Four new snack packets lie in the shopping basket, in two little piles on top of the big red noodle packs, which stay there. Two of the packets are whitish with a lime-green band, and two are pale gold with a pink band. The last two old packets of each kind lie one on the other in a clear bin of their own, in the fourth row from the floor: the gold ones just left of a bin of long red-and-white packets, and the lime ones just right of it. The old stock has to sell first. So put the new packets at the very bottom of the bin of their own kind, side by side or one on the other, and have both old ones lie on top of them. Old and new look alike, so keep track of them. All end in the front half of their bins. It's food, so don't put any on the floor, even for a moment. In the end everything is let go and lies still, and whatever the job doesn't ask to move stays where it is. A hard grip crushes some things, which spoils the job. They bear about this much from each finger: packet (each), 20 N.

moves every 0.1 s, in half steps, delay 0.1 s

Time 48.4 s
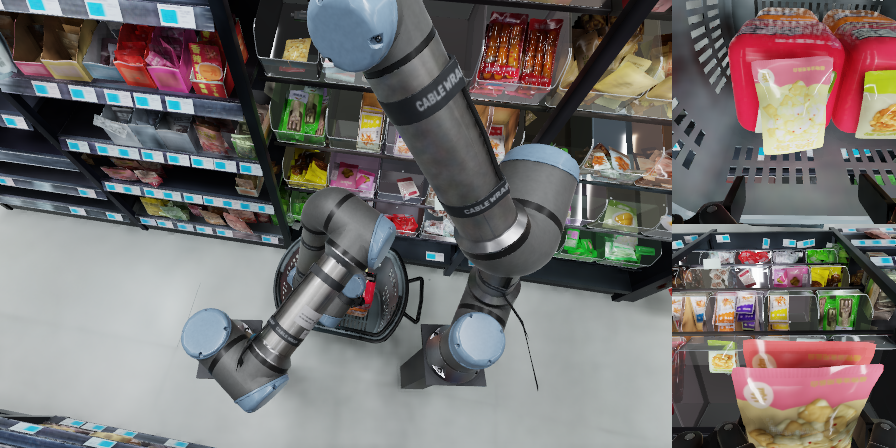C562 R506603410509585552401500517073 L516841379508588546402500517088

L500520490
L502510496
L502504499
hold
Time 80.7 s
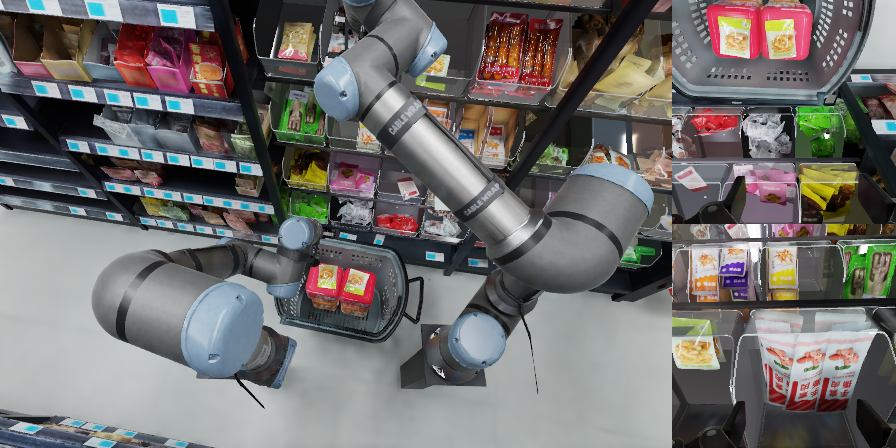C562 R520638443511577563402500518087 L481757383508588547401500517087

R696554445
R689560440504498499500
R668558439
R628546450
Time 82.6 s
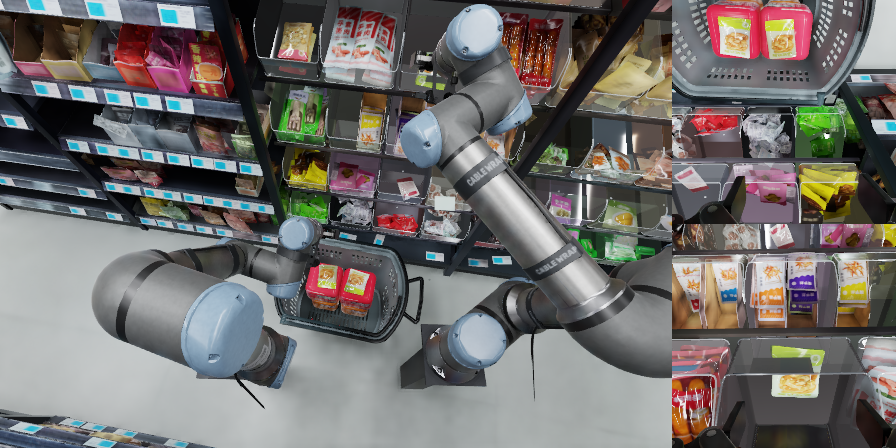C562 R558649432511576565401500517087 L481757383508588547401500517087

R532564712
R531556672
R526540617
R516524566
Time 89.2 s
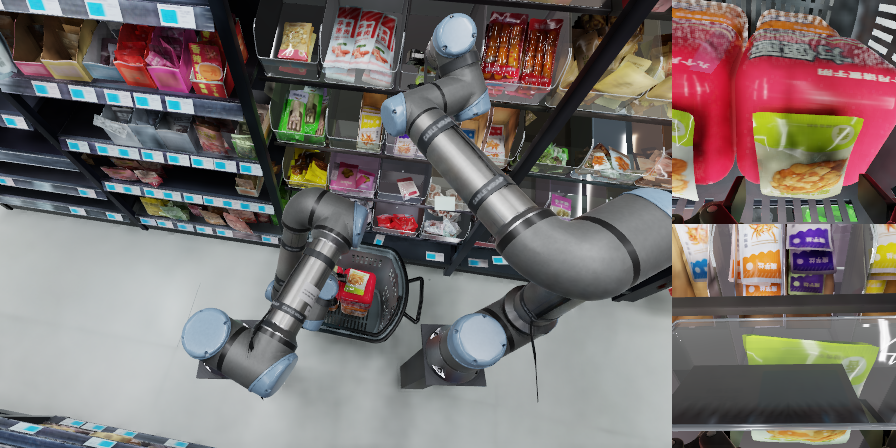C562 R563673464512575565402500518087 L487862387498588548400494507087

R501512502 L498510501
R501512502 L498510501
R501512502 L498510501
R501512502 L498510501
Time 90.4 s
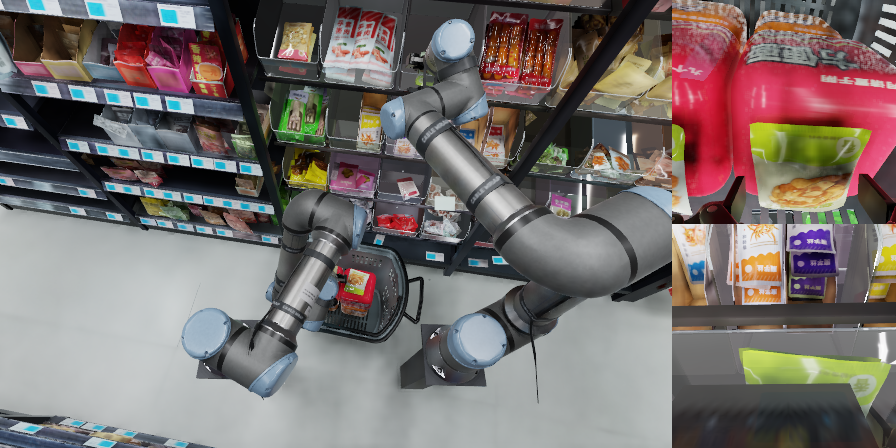C562 R563676465512575565402500518087 L487865387498588548400494507087

R500504500
hold
R500502500498502501489 L498500501500500500488
R500502500498502501489 L498500501500500500488
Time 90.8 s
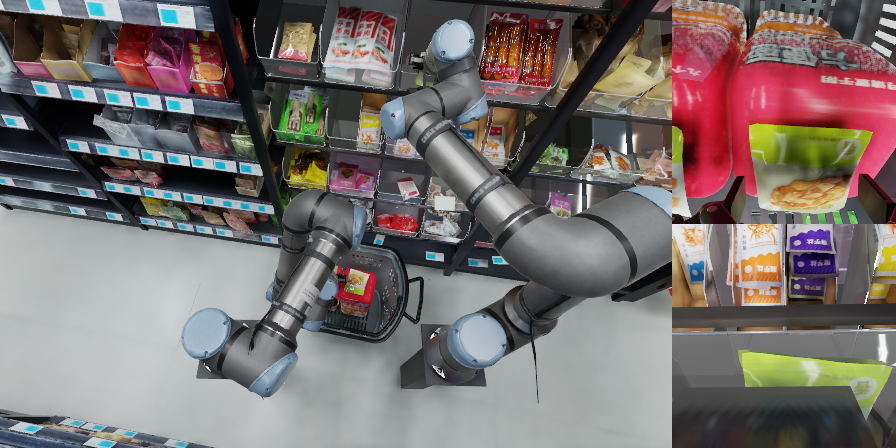C562 R563676465512575565402500518087 L487865387498588548400494507087

R500502500498502501489 L500500500500500500488
hold
L500500500500500500495
hold
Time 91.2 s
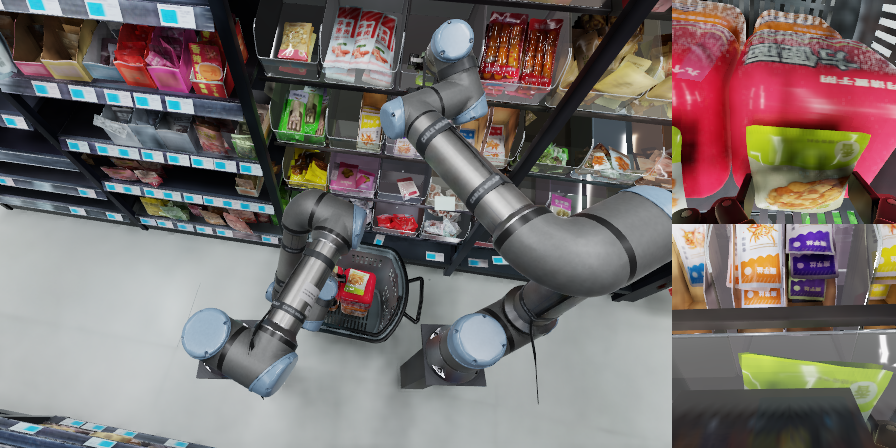C562 R563676465512576564402500518077 L487865387498588548400494507075

hold
hold
L500500500500500500512
L500500500500500500512
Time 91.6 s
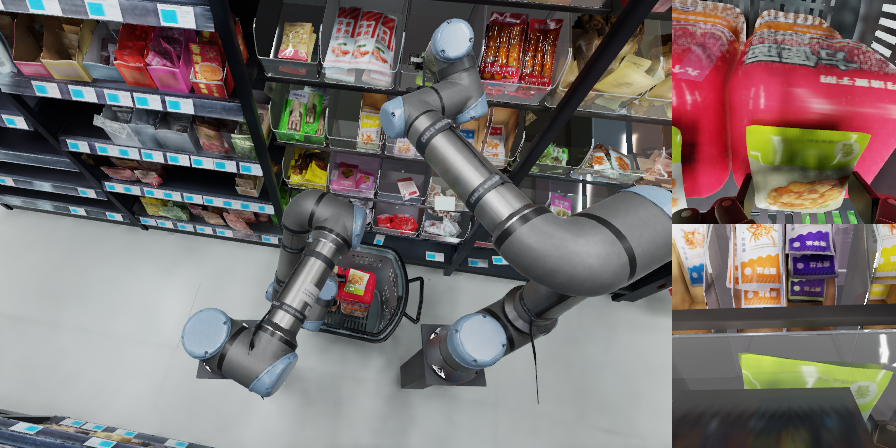C562 R563676465512576564402500519077 L487865387498588548400494507075

L500500500500500500512
L500500500500500500512
L500500500500500500493
L500500500500500500488
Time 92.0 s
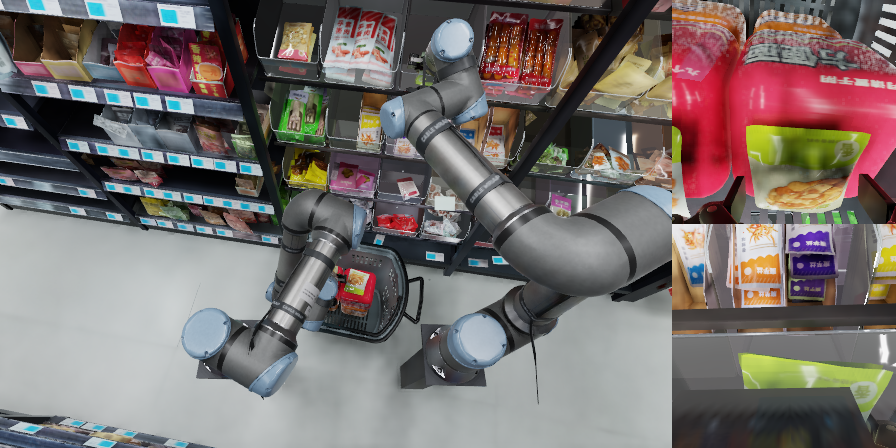C562 R563676465512576564402500519077 L487865387498588548400494507088

L500500500500500500488
L500500500500500500488
L500500500500500500494
hold
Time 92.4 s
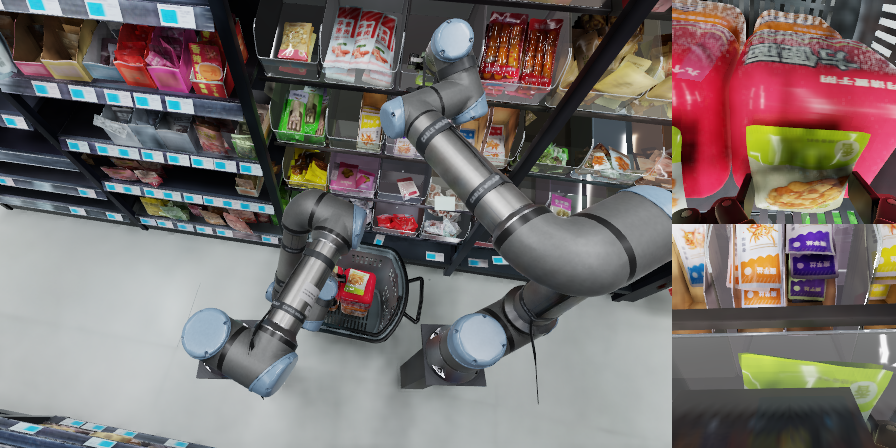C562 R563676465512576564402500519077 L487865387498588548400494507075

hold
hold
L500500500500500500513
L500500500500500500513
L500500500500500500513
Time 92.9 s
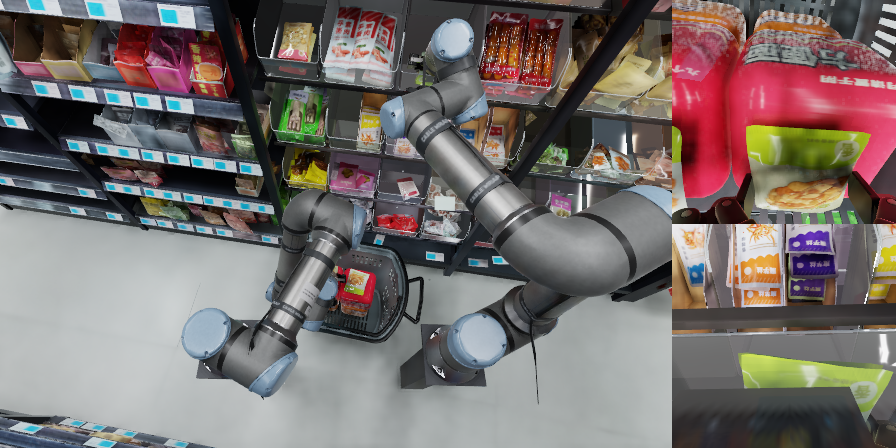C562 R563676465512576564402500518077 L487865387498588548400494507075

L500500500500500500513
L500500500500500500492
L500500500500500500487
L500500500500500500487
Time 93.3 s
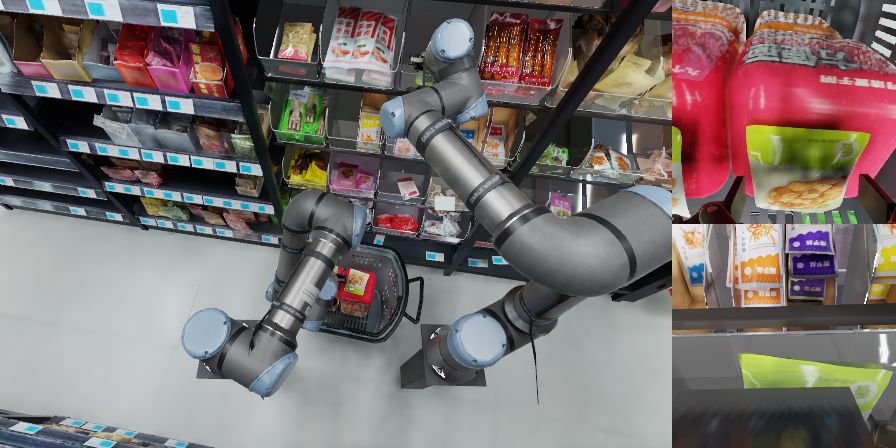C562 R563676465512576564402500518077 L487865387498588548400494507088

L500500500500500500487
L500500500500500500494
hold
hold
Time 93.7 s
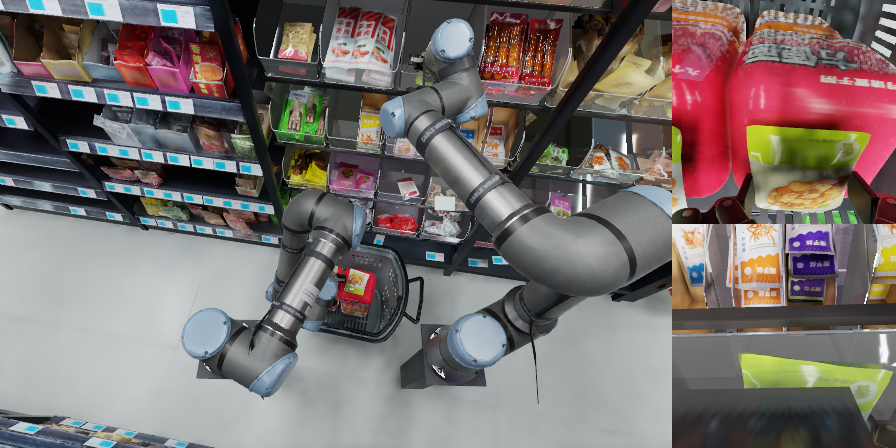C562 R563676465512576564402500518077 L487865387498588548400494507075

hold
R500478500496498501500 L500478500
R500456500493498501500 L500456500
R499432498488498501500 L500420500
R500416497484498502500 L500390500
R497410487487498503500 L500362500
R497406477491498502500 L500342500
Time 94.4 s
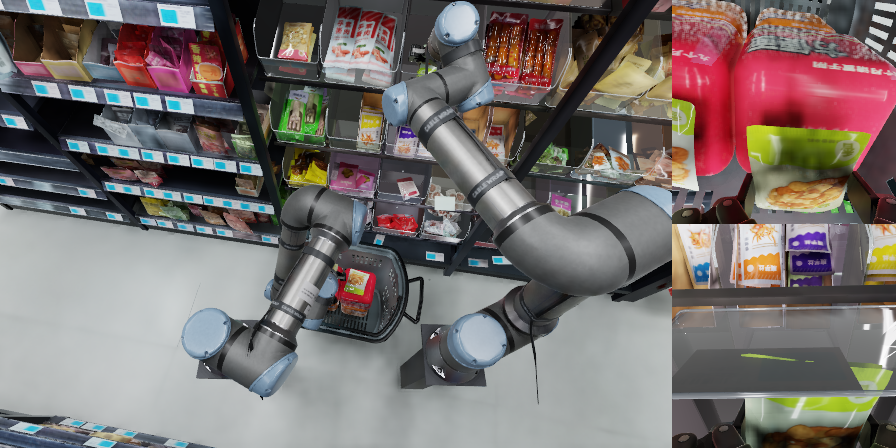C562 R563670464511578561402500518077 L487857387498588548400494507075

R493408452490498503500 L503336500
R489408432488500501500 L507334502
R485408410485500504500 L515336503
R483408394484500502500 L522336505500502500500
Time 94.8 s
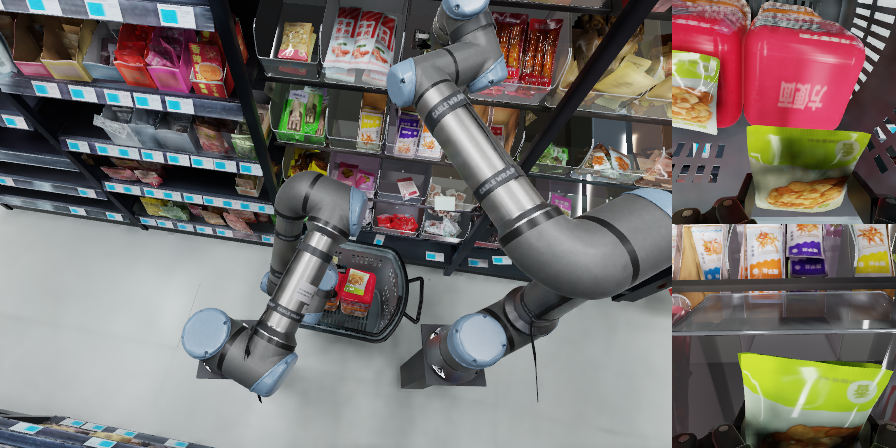C562 R562659460510581557401500517077 L487838388498588548400494507075

R480402375482500504500 L536330510500504497500
R481394362482500504500 L550324514
R486416389487500503500 L543362512
R502412384488500501500 L551360513
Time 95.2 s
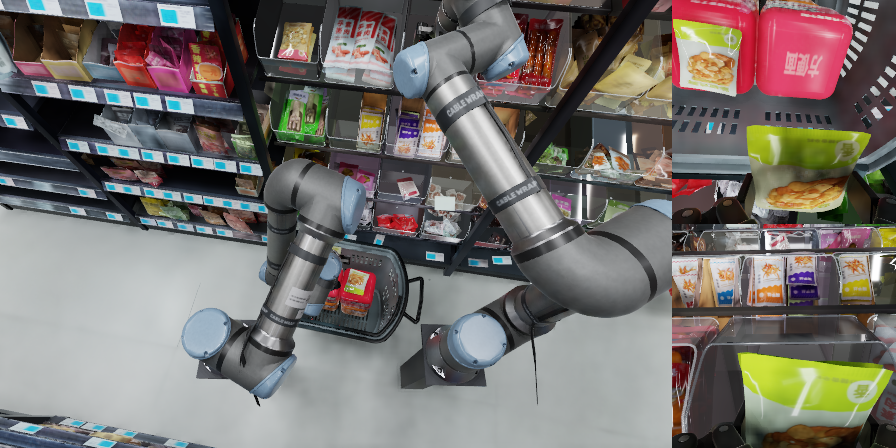C562 R560648446509585551401500517077 L491818389499588548400494508075

R518408381491500502500 L558356515499504498500
R545400373494500502500 L567342521500506497500
R567394368 L574330523500506497500
R559418397 L560366518
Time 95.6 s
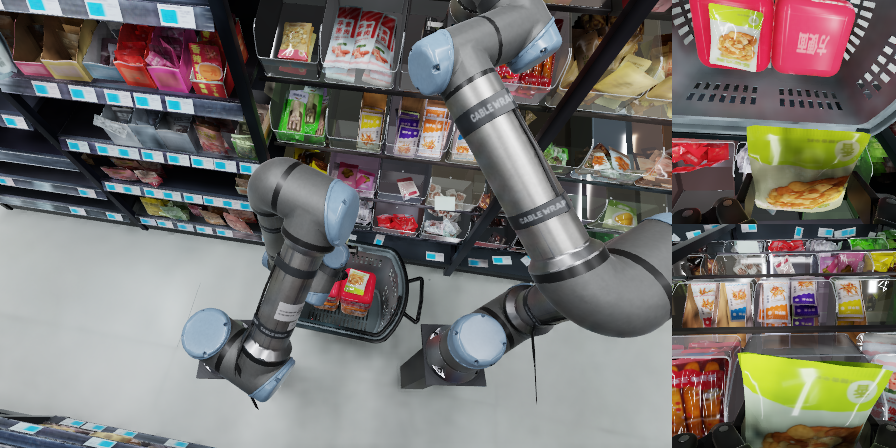C562 R562637432508588548402500517077 L498801391501588548401495510075

R569418397 L563362519
R577416394 L565356520500504497500
R588408385 L571342523
R569426407 L558372518
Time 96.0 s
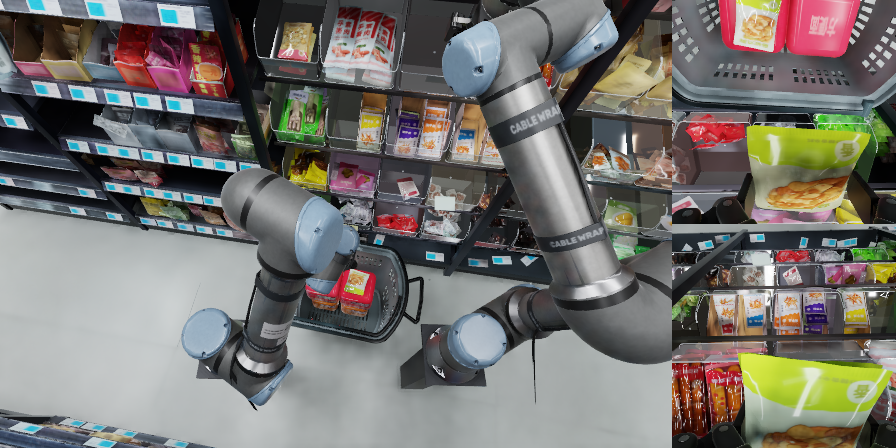C562 R569628421508588547402500517077 L505787394502588548401496511075

R576422402 L560364518500504497500
R579418397 L563358519500504497500
R588408385 L571342523499506496500
R571426409 L558372518
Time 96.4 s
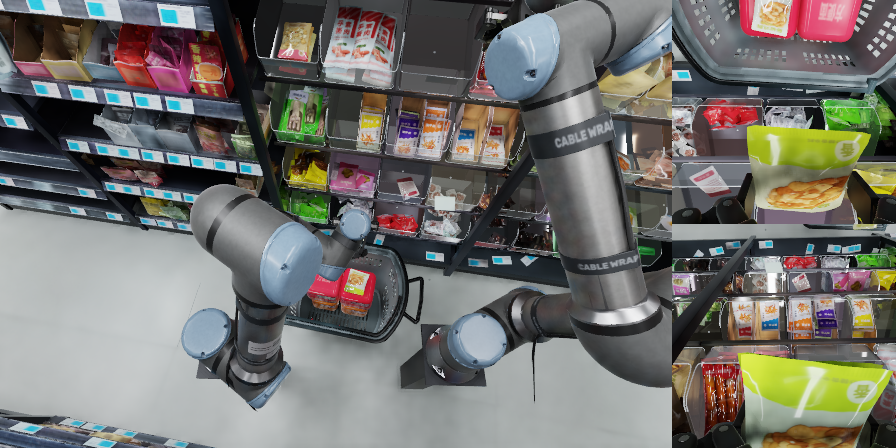C562 R579617407508588547402500517077 L513768397504588548401497513075

R576422402 L560364518
R579418397 L562358520500504497500
R577418398 L560358521
R576420399 L560362521500504497500
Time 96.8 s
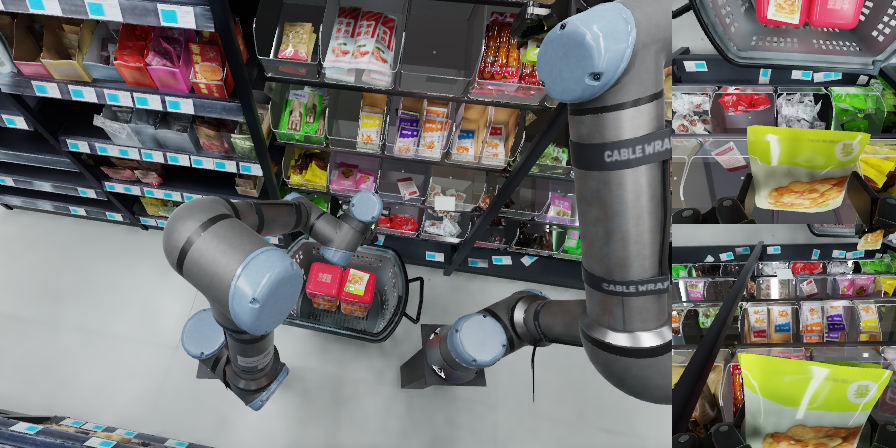C562 R588608395508588547402500517077 L521752399506588547401499515075

R556442425 L545396515
R536460449 L530430509
R520478471 L517458505
R510488484 L508478501
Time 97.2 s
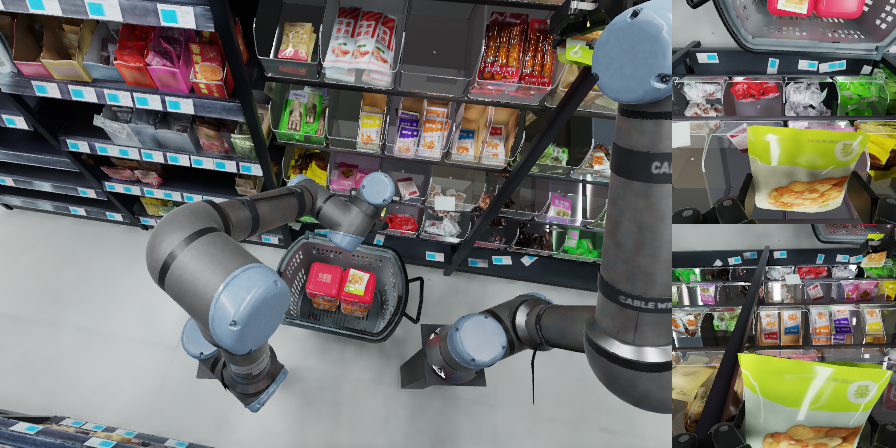C562 R596600386508588547402500517077 L526739402507588547401499516075

R505494491 L504488499
R503496495
R502498496
L497506500
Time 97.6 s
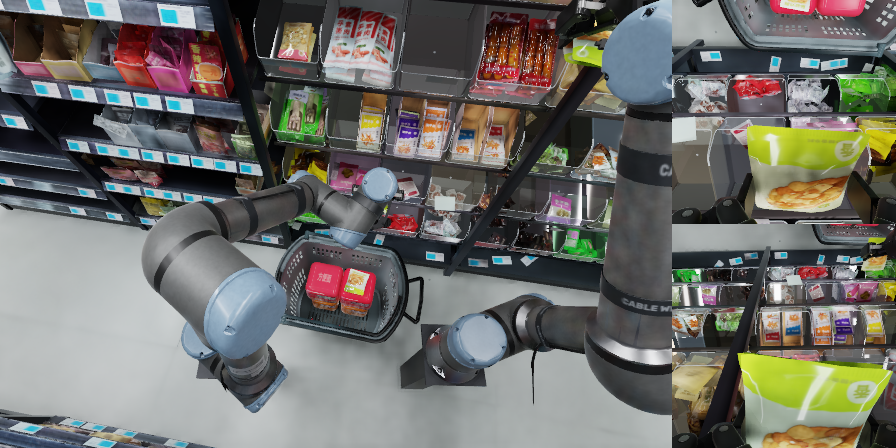C562 R597599384508588547402500517077 L528736402508588547401500516075

L497508500
L497508500
L497508500
L497506500
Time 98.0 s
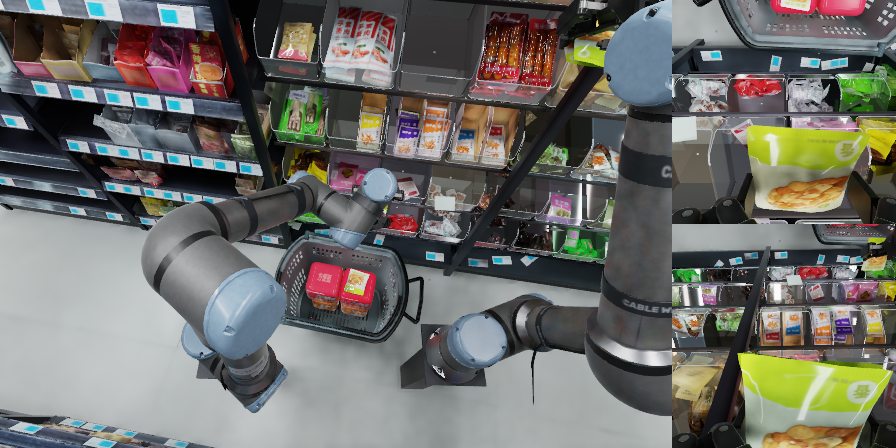C562 R597599384508588547402499517077 L528736402508588547401500516075

L498504501
hold
hold
hold
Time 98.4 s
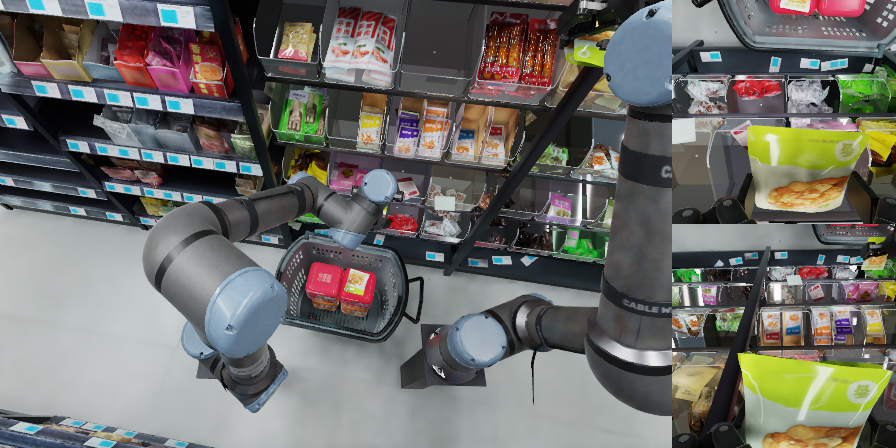C562 R597599384508588547402499517077 L527737402508588547401500516075

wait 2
L511472507
L521448511
L538408519
L551374526
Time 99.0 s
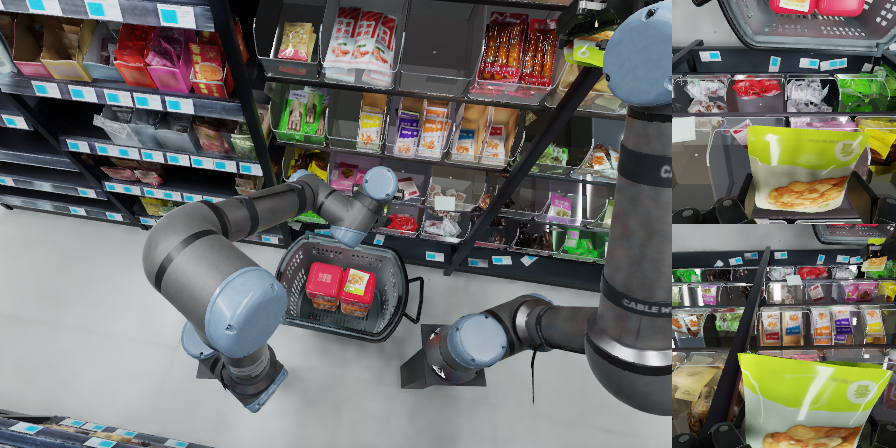C562 R597599384508588547402499517077 L528736402507588547401499516075

L561352528502502499500
L566338532
L551372523
L553368525504500499500
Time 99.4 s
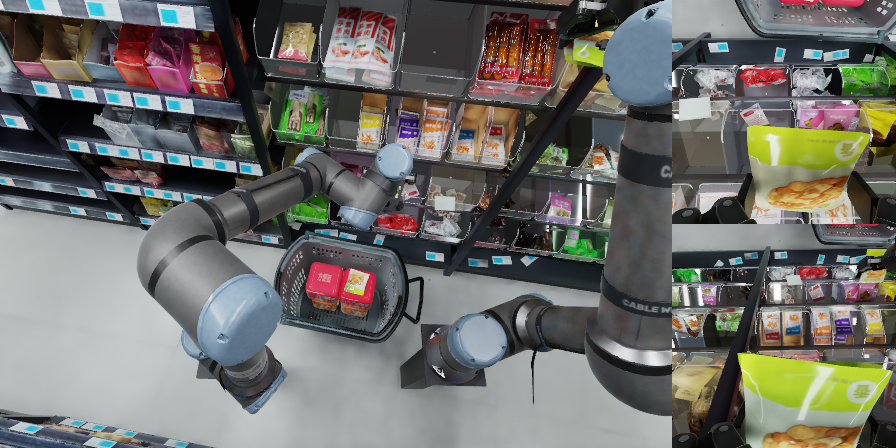C562 R597599384508588547402499517077 L535719406507588547401499516075

L555364525
L561350528
L566340532
L569334532
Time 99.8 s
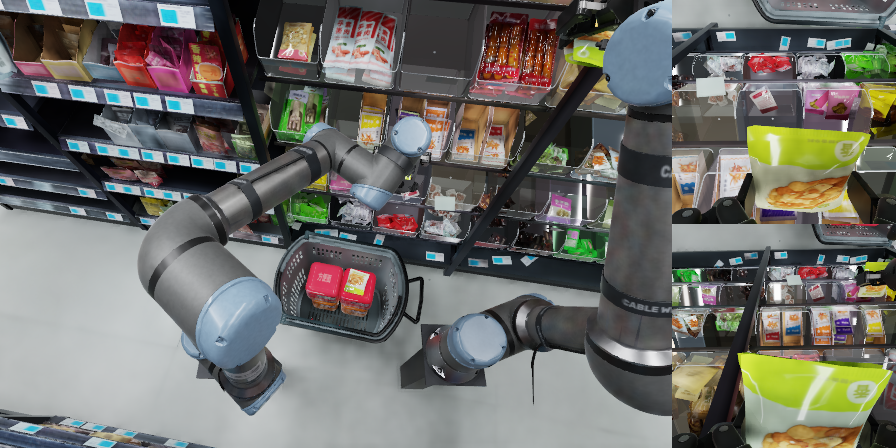C562 R597599384508588547402499517077 L541702410508587548401499516075

L553372525
L553370525502502499500
L553368535
L556358545
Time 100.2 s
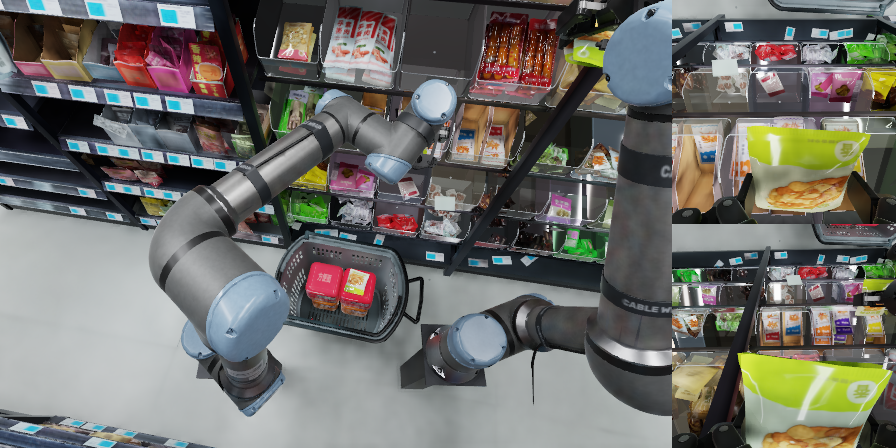C562 R597599384508588547402499517077 L548685414508587549401499516075

L555354569503500498500
L551356587504500499500
L543366609
L535374625506500498500
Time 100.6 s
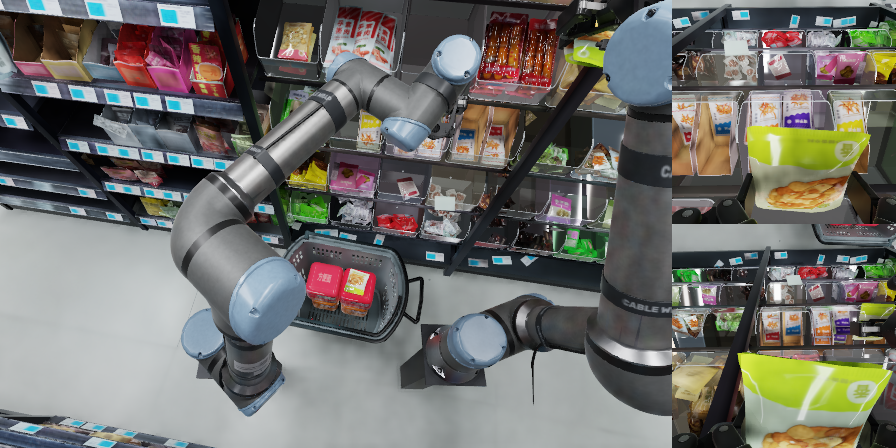C562 R597599384508588547402499517077 L555668421508586550401500517075

L528392623
L524408614
L516436582
L509460554
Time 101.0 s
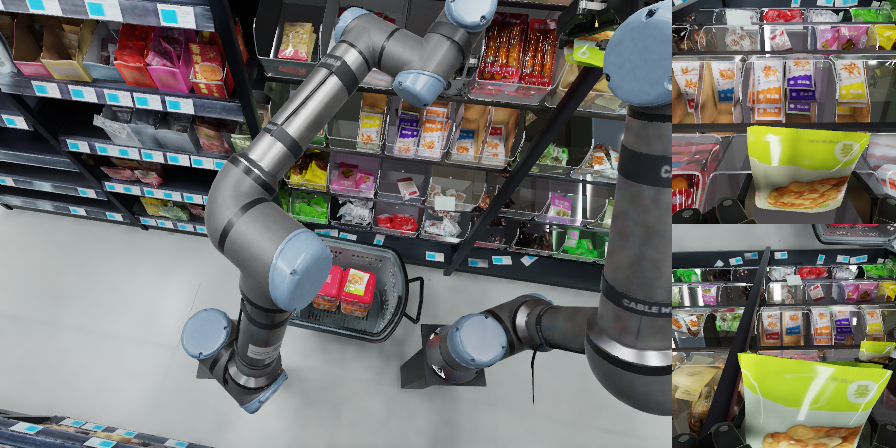C562 R597599384508588547402499517077 L559654436509585552401500517075

L505480529
L503490513
L502496506
hold
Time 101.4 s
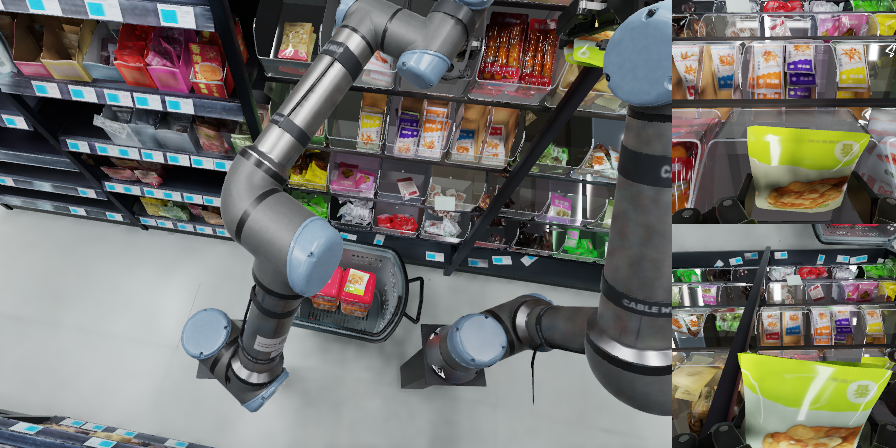C562 R597599384508588547402499517077 L559650441509585552401500517075

L500504497
L501504494
L501504494
L501504494
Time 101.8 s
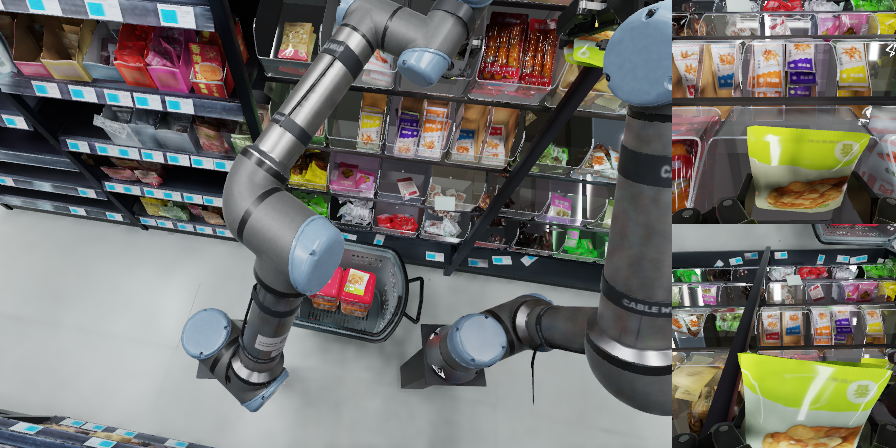C562 R597599384508588547402499517077 L560650442509585552401500517075

L499498496
L499496496
L499496498
hold
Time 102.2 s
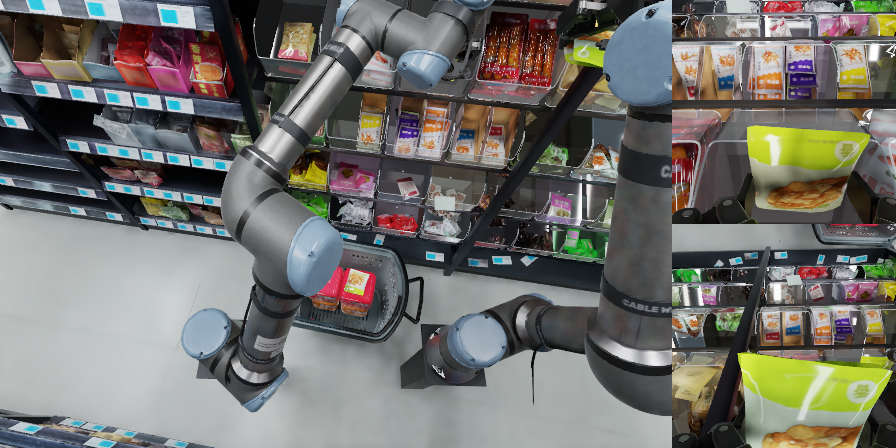C562 R597599384508588547402499517077 L560650441509585552401500517075

hold
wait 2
L503500513503500500500
L506502523506500501500
L510506535507500499500
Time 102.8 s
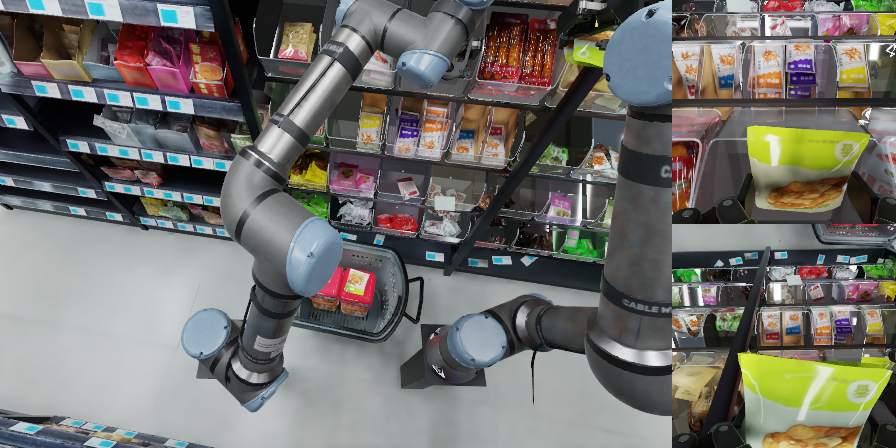C562 R597599384508588547402499517077 L560649441509585552401500517075

L512508544507500499500
L513508548507500499500
L513506551507500499500
L513506551509500498500
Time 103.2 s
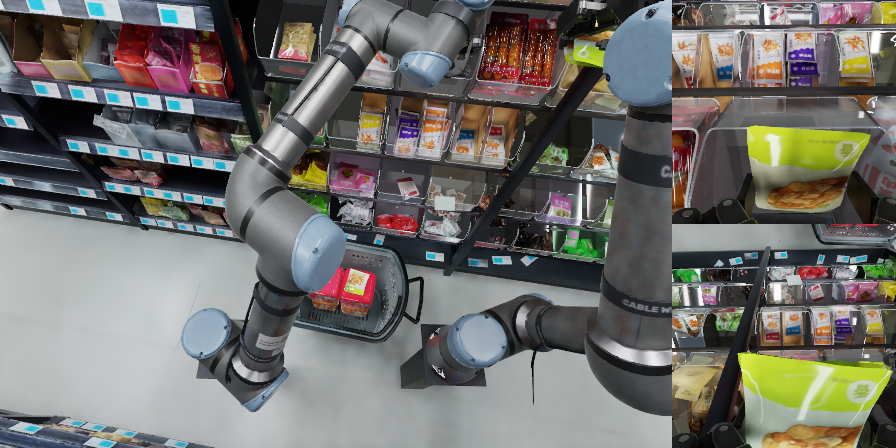C562 R597599384508588547402499517077 L561650445510583555401500517075

L511506550507500499500
L510512548509500498500
L509518547509500498500
L507522548510500500500
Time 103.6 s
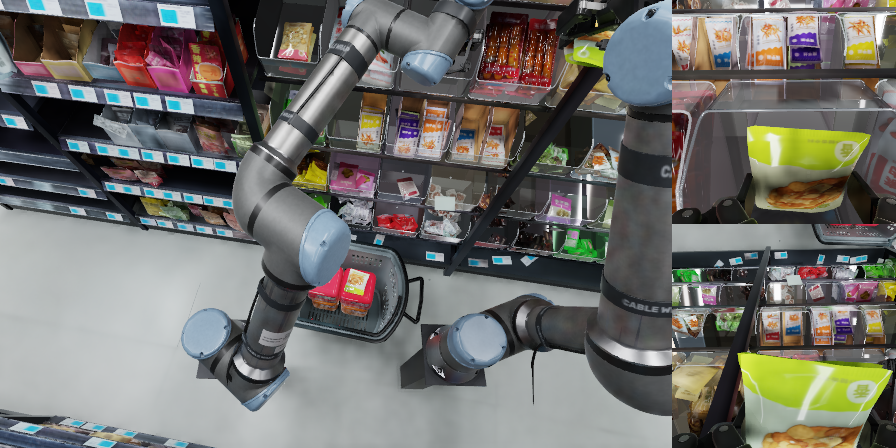C562 R597599384508588547402499517077 L562650450510581557401500517075

L507526548510500500500
L507530548510500500500
L507530548510500500500
L507530548509500498500
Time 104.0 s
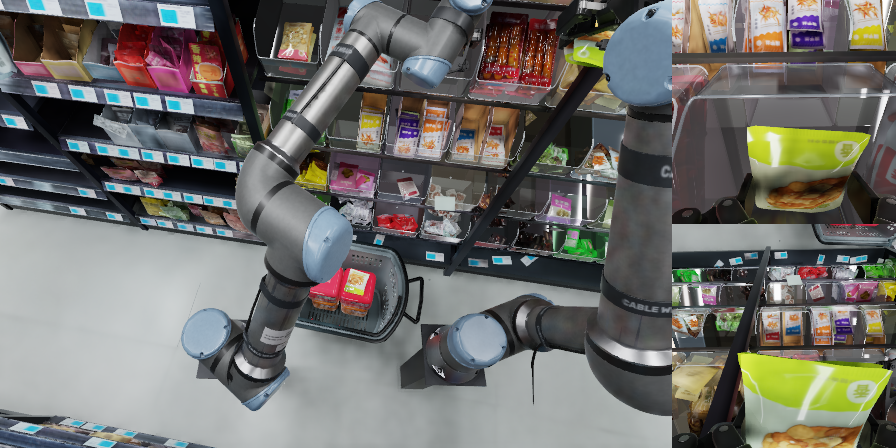C562 R597599384508588547402499517077 L563652456511578561402500517075

L507530548509500498500
L504526538507500499500
L504532528
L502540519
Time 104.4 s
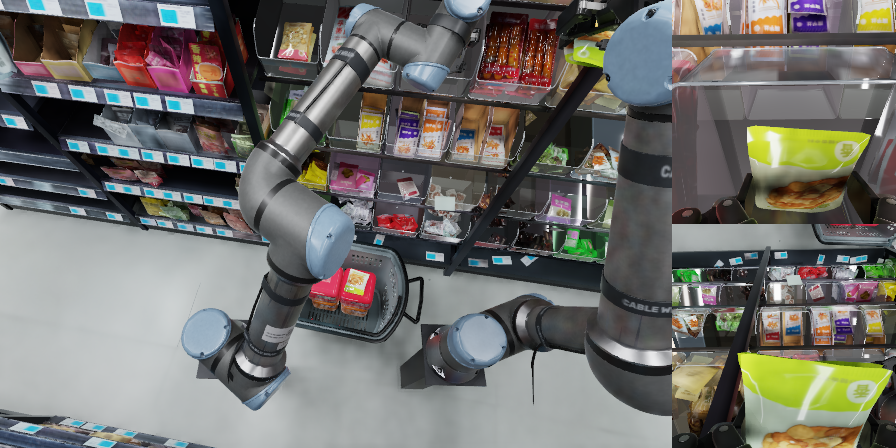C562 R597599384508588547402499517077 L564654461511576564402500517075

L500548513
L500554510
L498554507
L498550504
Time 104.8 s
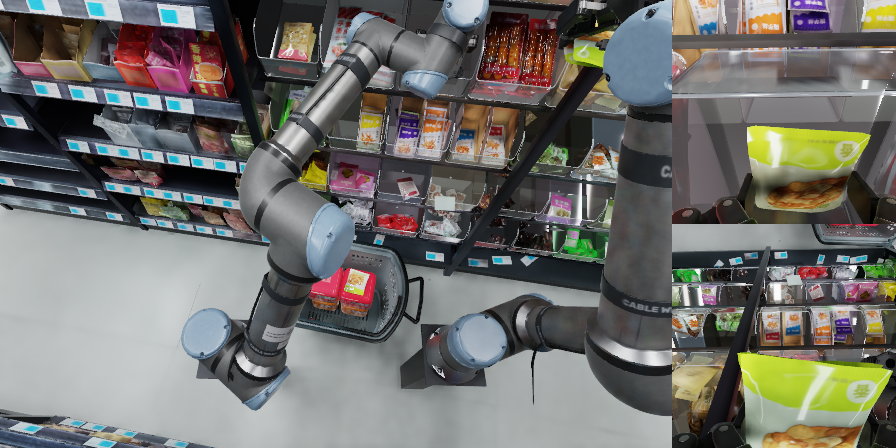C562 R597599384508588547402499517077 L565660463511575565402500517075

L498550504
L498550504
L498540504
L498540504
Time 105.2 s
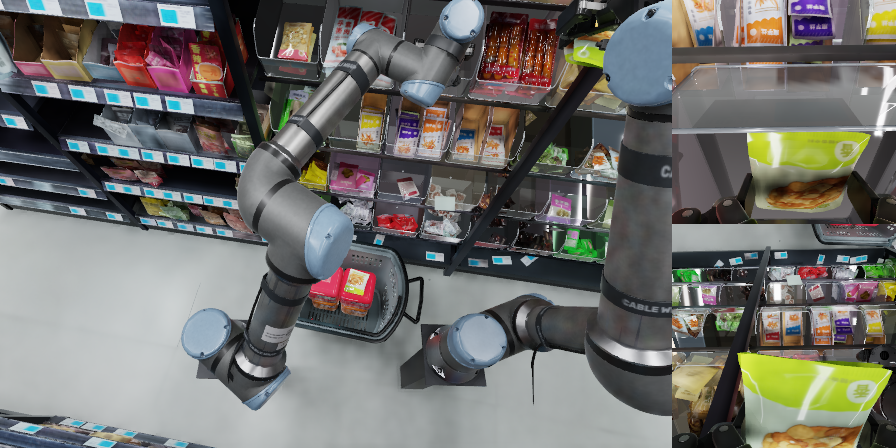C562 R597599384508588547402499517077 L565665463511575565402500517075

L497540502
L497544502
L498548501
L498540501
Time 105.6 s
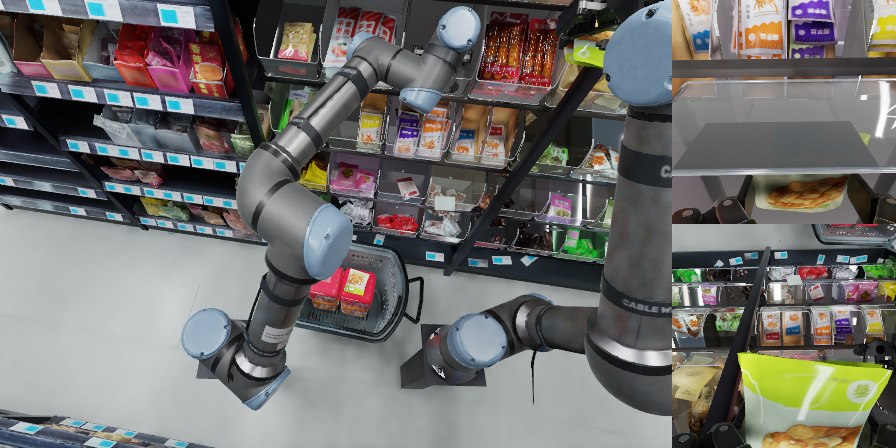C562 R597599384508588547402499517077 L565669464511575565402500517075

L498528501
L498516501
L497510500
L497506500
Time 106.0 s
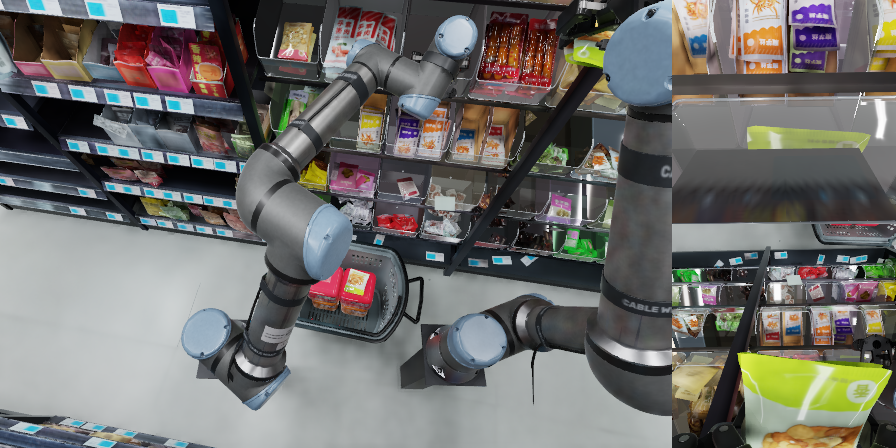C562 R597599384508588547402499517077 L565674464511575565402500517075

L497504500500498500514
L498502501500498500514
L498500501500498500514
L498500501500500500514
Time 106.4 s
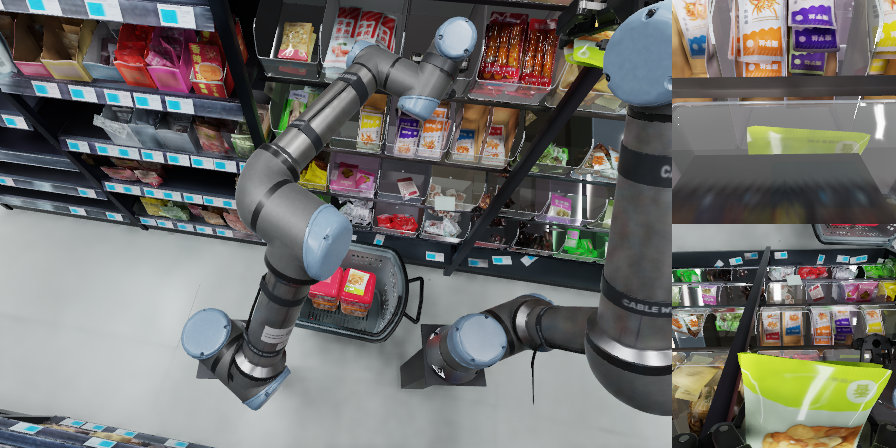C562 R597599384508588547402499517077 L565674464511575565401500517078

L499476496500500500506
L498452491
L499426486
L498406481
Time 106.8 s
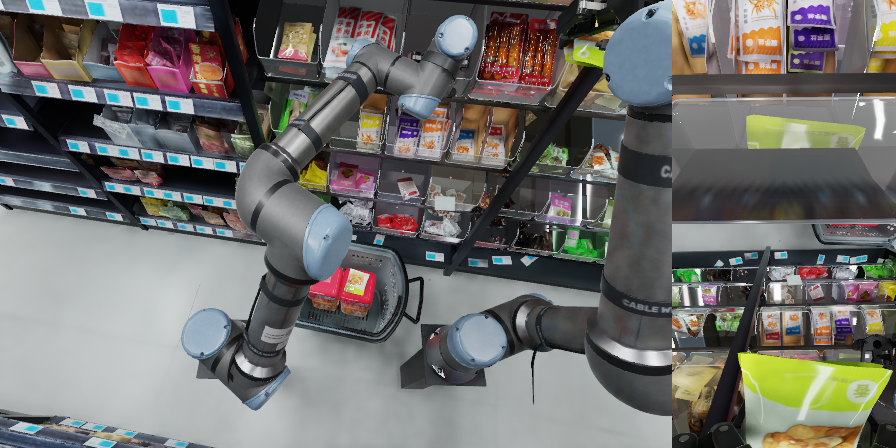C562 R597599384508588547402499517077 L564674464511575565401500517088

L498396471
L496394460
L491390431
L486388404
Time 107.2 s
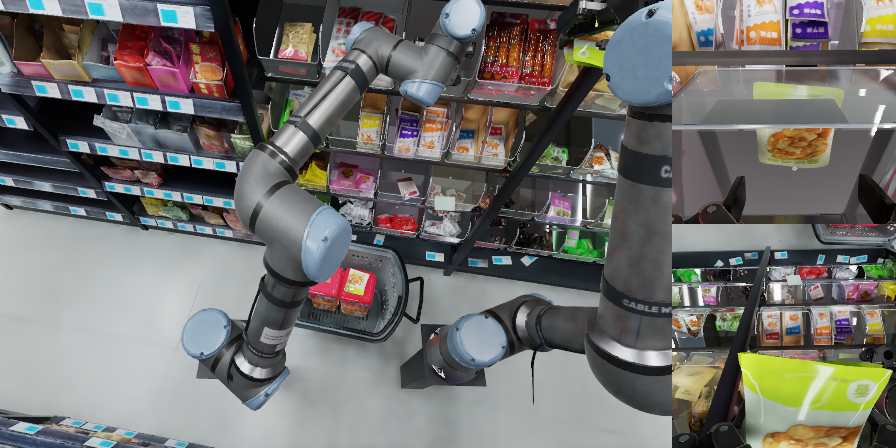C562 R597599384508588547402499517077 L564661461511575565401500517088

L480388378
L478388359
L482418387
L480420381
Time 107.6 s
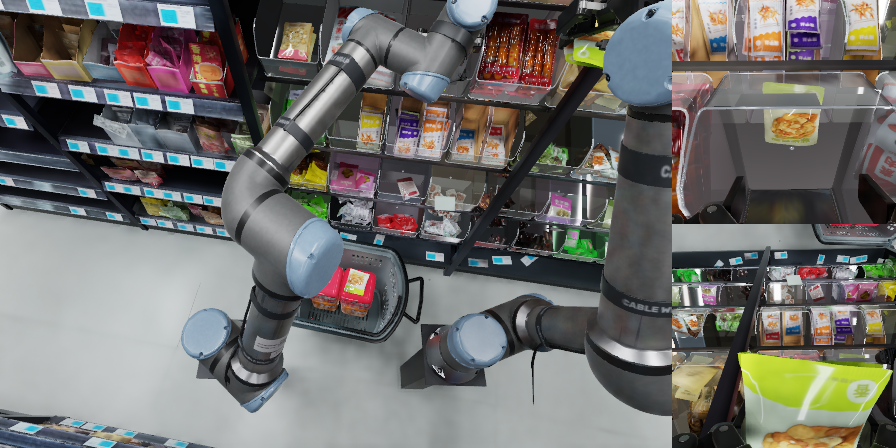C562 R597599384508588547402499517077 L561648448511575565401500517088

L480420375
L479422376
L480424378
L485444410
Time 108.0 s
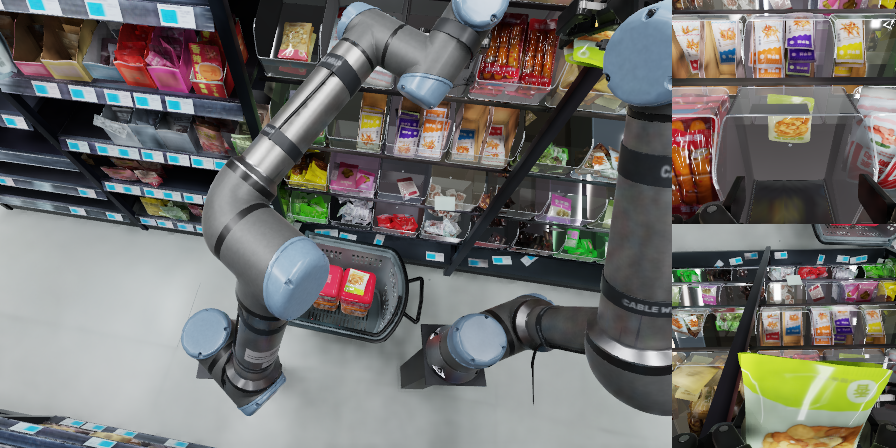C562 R597599384508588547402499517077 L559639435511575565401500517088

L491464441
L496480465
L499492483
L500496490
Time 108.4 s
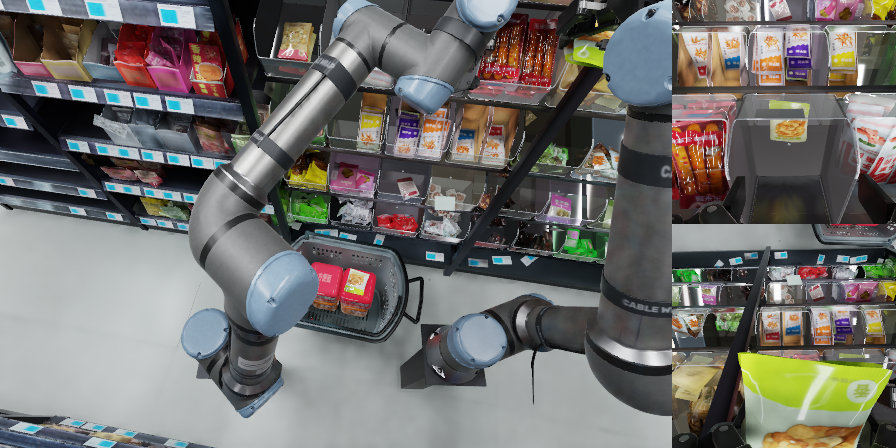C562 R597599384508588547402499517077 L557632425511575565401500517088

L501498494
L502500496
hold
hold
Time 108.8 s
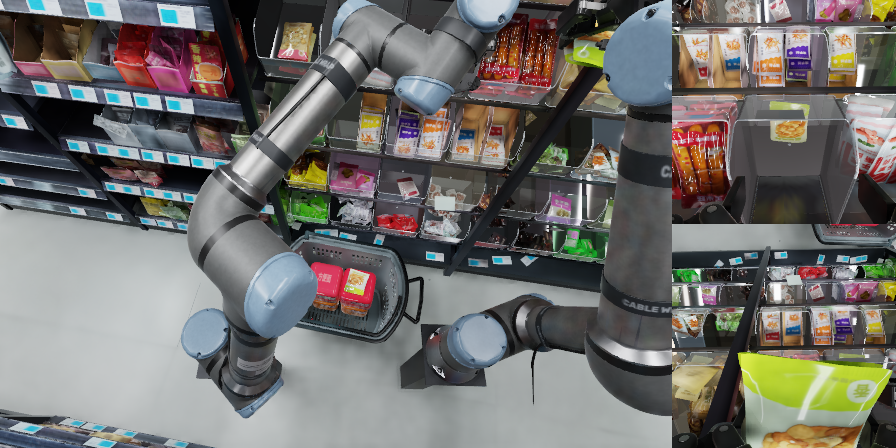C562 R597599384508588547402499517077 L557632424511575565401500517088

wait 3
L500506503
L505524506
L509552511497500500500
L514586517
L516624520496502501500
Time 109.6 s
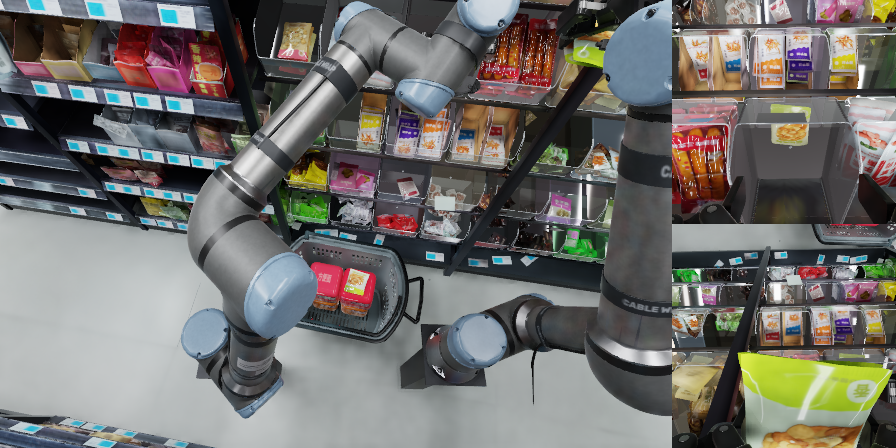C562 R597599384508588547402499517077 L558635424511575565401499517088

L515662522493502501500
L511698520491502502500
L503728513491504502500
L491756502490504503500
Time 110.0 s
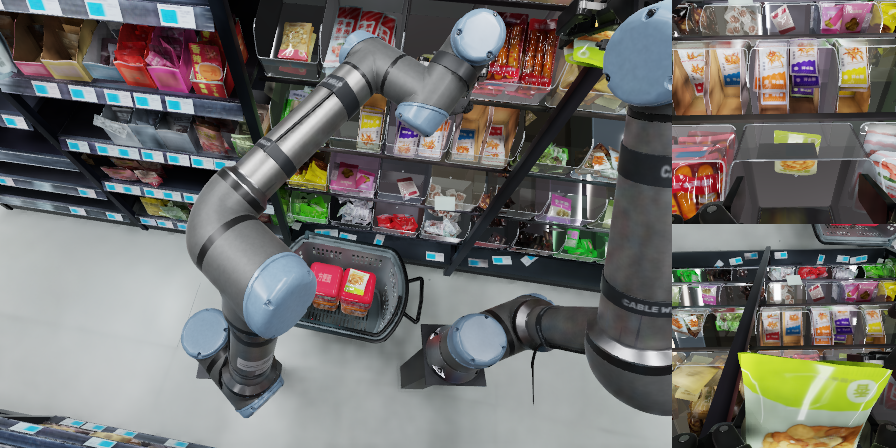C562 R597599384508588547402499517077 L560650427511577563402500518088

L488702497493502501500
L478718485491502502500
L462732469491502502500
L446760451490502503500
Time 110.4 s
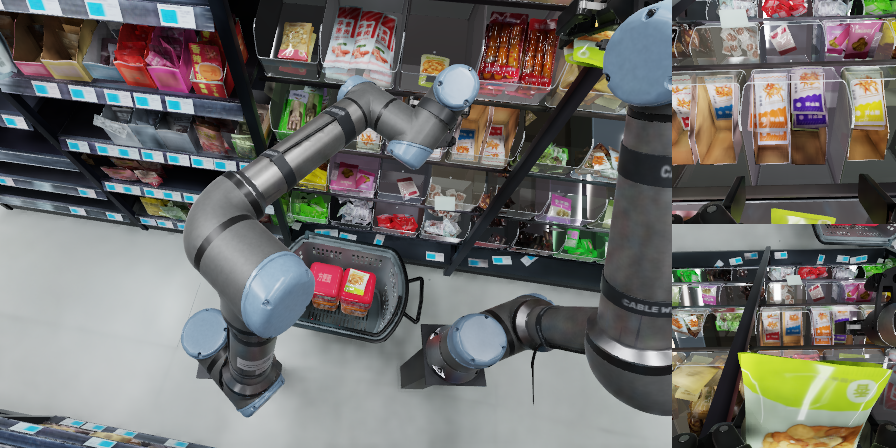C562 R597599384508588547402499517077 L560677427511579560402499519088

L452708456491502502500
L437718440491502502500
L422724424491502502500
L403738400490504500500
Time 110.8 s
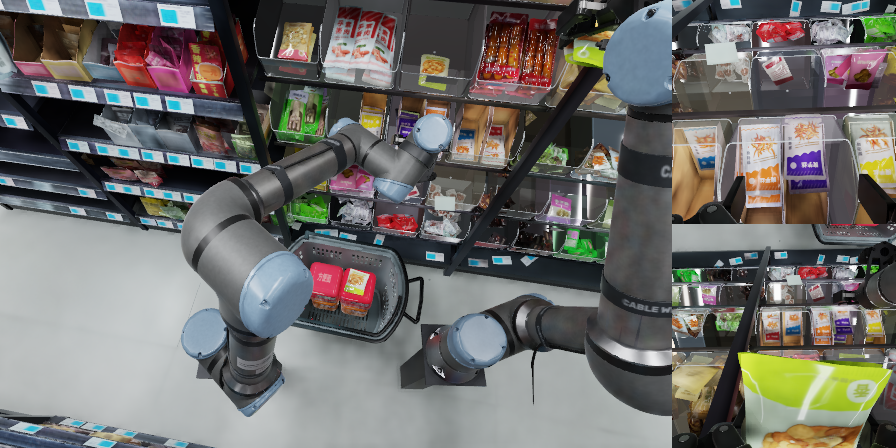C562 R597599384508588547402499517077 L554708421511582556402499520088

L419688416491502502500
L406686401491502502500
L398678390491502502500
L385678374490502500500
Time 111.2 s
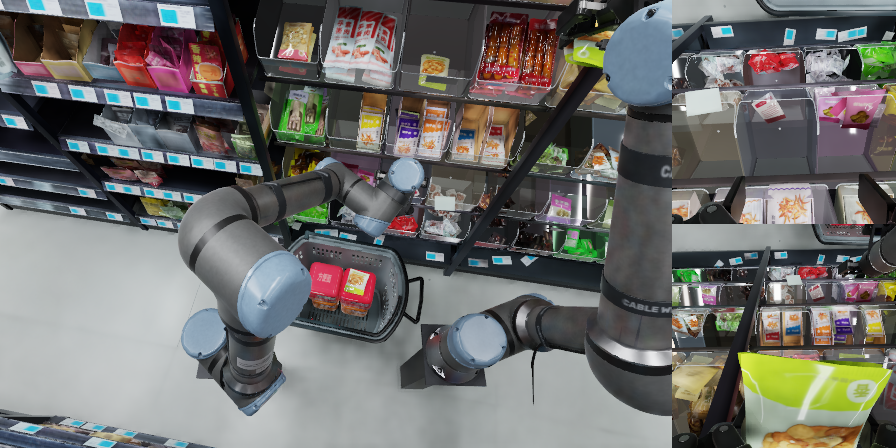C562 R597599384508588547402499517077 L545731412511584553402499521088

L376670363490502500500
L375652362490502500500
L383630368493502501500
L396604381493502501500
